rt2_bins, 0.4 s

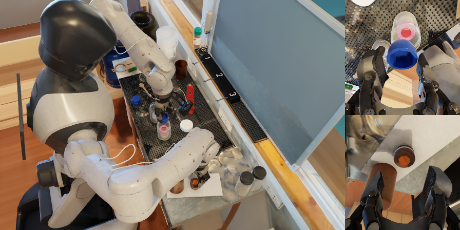R 365 -337 76, 0 1 -100, 42 -91 -1, 66. L 328 -51 150, 0 0 -100, -71 -70 0, 47. Camera 106 -749 1082, 22 58 -78, 93 -36 0

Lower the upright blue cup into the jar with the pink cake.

0 128 128 128 128 128 128 113 129 122 128 128 128 128 245
